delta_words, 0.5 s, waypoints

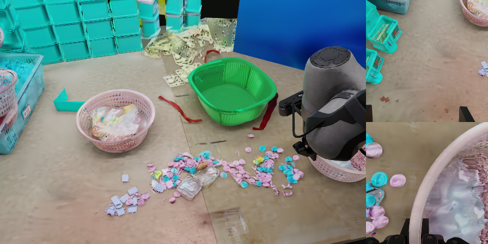R 365 646 517, 26 96 11, 90 -28 33, 14. L -362 330 212, -9 90 44, 98 1 19, 88. Camera 712, 0 71 70, 100 0 0

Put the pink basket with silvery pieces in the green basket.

R left 8 up 133 away 9 ccw 2 tipright 1 close 14
